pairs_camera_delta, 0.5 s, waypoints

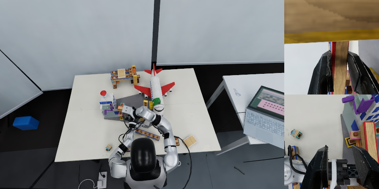R -110 150 1002, -68 27 68, 18 -84 52, 36. L -51 136 1137, 18 -84 51, -3 52 86, 22. Camera 1153, -2 -52 -85

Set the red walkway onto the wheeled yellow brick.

R: position x=+0 y=+1 z=+0 rotation rx=+0.1 ry=+0.0 rz=-0.2 grip=+1 | L: position x=+6 y=-3 z=+1 rotation rx=+0.0 ry=-0.1 rz=+0.0 grip=-15
